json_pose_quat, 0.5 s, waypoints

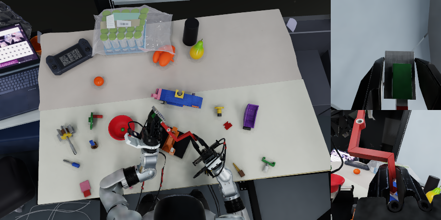R 284 -61 185, 71 62 34, 55 -79 28, 8. L 329 68 290, 67 -14 73, -73 -27 62, 33. Camera 64 33 1021, 36 0 -93, -1 -100 -1
{"right": {"position": [0.284, -0.061, 0.185], "rotation": [0.169, -0.503, -0.280, -0.800], "gripper": 0.008}, "left": {"position": [0.329, 0.068, 0.290], "rotation": [0.580, 0.330, 0.166, 0.726], "gripper": 0.033}}

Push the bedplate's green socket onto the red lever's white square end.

{"right": {"position": [0.284, -0.061, 0.186], "rotation": [0.168, -0.502, -0.278, -0.802], "gripper": 0.000}, "left": {"position": [0.327, 0.063, 0.287], "rotation": [0.585, 0.337, 0.160, 0.720], "gripper": 0.000}}
